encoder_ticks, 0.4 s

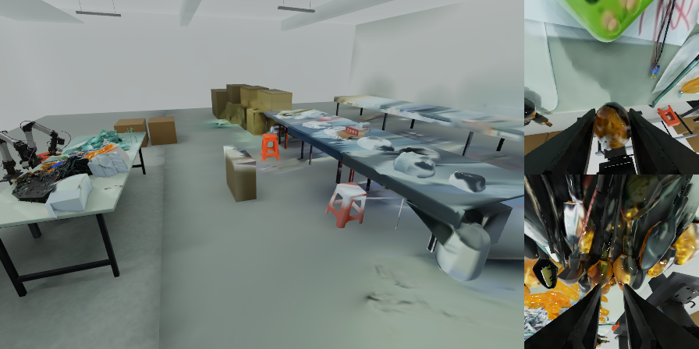R joints -33 93 67 -69 -7 42, 227 -352 108, -2 16 -99, -97 -26 -3, 28. L joints 12 94 54 -70 6 9, 183 252 63, -31 -17 -93, 8 -99 15, 43. Camera 1726 -3287 1052, 27 88 -39, 95 -30 0
1673,3105,2808,1258,1971,2525,28,2182,3119,2667,1250,2113,2154,43

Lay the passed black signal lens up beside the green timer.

1663,3099,2785,1286,2050,2488,27,2185,3151,2698,1231,2039,2078,0
